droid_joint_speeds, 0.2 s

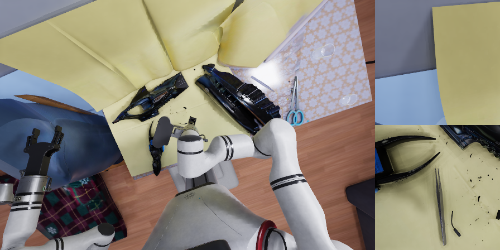R joints 53 114 -118 -94 -135 -109 199, 255 -75 84, 0 0 -100, 78 -63 0, 20. L joints -10 -113 44 115 130 89 -149, 428 342 249, 80 -18 -57, -24 -97 -3, 63. Camera 368 -109 749, -16 6 -99, -37 -93 0

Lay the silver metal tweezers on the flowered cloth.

[0.69, 0.41, -0.20, 1.20, 0.00, 0.69, -0.13, 0.68, 0.00, 0.00, 0.00, 0.00, 0.00, 0.00, 0.00, 0.00]
